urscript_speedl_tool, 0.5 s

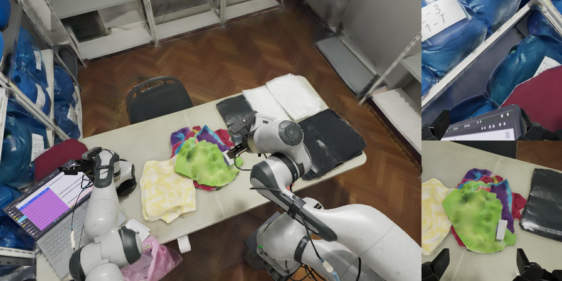R 111 824 446, -28 89 37, 78 -2 62, 89. L -729 1075 474, -99 2 10, 9 68 73, 89. Camera 1217, 0 87 50, 100 0 0

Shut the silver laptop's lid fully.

speedl(in_tool([0.000, 0.000, 0.000, 0.00, 0.00, 0.00]), a=5) # right
rq_move(0) # right
speedl(in_tool([0.000, -0.064, -0.009, 0.08, -0.09, 0.07]), a=5) # left
rq_move(2) # left
